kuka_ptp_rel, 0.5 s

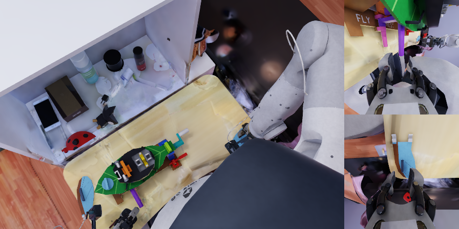R joints 14 -48 -96 -119 -39 12 17, 164 -345 46, 1 3 -100, 100 -5 0, 33. L joints 22 -52 77 -100 -26 -38 45, 184 164 97, 30 -80 -51, -2 -54 84, 37. Camera 131 39 1150, 25 -17 -95, -57 -82 0

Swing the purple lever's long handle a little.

R: GRIP(34.2)
L: PTP_REL {A1 1.81, A2 -2.85, A3 -2.16, A4 1.72, A5 -2.78, A6 0.64, A7 -0.55}
L: GRIP(37.5)
